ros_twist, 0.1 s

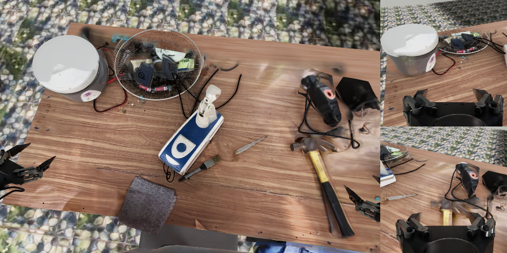R 301 -455 208, 75 29 -59, 37 -93 1, 88. L 309 446 200, 76 -28 -59, -35 -94 -1, 88. Camera 128 -4 927, 38 4 -93, 9 -100 0

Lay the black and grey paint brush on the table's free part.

right_twist: {linear: {x: 0.000, y: 0.000, z: 0.000}, angular: {x: 0.00, y: 0.00, z: 0.00}}
right_gripper: {position: 0.088}
left_twist: {linear: {x: 0.098, y: -0.172, z: -0.052}, angular: {x: 0.03, y: 0.13, z: -0.11}}
left_gripper: {position: 0.088}
